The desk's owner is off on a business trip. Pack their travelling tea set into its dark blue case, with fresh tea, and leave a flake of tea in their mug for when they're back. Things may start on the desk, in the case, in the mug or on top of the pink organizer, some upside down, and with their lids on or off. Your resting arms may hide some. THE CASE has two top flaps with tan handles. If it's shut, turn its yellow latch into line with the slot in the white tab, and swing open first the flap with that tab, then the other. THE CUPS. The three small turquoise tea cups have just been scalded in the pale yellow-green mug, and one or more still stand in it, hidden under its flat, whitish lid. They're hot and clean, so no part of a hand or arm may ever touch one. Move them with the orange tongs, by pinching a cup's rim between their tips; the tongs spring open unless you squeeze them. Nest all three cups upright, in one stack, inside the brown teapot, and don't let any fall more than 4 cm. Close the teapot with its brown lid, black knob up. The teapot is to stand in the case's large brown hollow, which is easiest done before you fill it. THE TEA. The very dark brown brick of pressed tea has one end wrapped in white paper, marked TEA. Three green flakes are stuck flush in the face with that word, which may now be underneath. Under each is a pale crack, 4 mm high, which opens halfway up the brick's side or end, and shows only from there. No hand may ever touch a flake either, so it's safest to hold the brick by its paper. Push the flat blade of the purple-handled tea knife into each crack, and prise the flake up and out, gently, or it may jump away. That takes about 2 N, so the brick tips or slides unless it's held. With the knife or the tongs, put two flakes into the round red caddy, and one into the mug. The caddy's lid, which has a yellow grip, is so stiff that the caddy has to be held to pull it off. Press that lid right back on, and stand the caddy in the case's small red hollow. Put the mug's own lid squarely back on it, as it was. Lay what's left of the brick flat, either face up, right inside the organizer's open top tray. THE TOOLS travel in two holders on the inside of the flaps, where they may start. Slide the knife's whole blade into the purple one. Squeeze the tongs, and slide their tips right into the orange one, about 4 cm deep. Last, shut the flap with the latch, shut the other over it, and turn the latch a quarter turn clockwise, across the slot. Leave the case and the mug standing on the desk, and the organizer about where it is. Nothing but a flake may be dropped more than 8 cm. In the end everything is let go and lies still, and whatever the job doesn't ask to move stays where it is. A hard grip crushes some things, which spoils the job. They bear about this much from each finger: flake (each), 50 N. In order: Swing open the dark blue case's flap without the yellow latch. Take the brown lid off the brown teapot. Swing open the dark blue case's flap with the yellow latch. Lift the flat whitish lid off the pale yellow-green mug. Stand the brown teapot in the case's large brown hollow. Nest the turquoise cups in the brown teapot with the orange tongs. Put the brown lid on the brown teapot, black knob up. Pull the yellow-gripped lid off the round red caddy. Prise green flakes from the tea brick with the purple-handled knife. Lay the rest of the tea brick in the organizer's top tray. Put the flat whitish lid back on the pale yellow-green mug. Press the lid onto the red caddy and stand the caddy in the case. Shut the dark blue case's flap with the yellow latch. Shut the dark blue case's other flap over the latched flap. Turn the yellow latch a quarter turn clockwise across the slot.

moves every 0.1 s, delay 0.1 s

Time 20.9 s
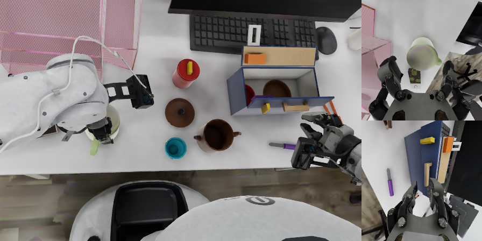C571 R624676302467572561495434575026e677564234 L503694297515599507527502404105e431606251

R497484531486499498489 L501505498499500501460
R497490538486499499487 L501501499500500500460
R496495540485499499492 L500501499500500500460
R496502535485500499488 L500501499500500500460
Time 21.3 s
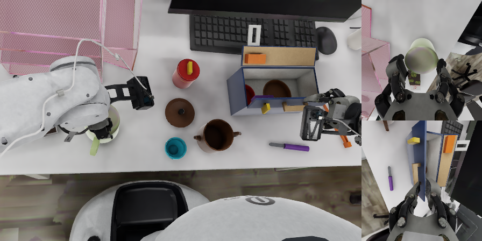C571 R623672312469586541492455589011e674562237 L503695297515599506527502404076e431607252

R496508530485500499492 L500501499500500500460
R499520514485500498500
R500526503488500498500
R500519497493500499500
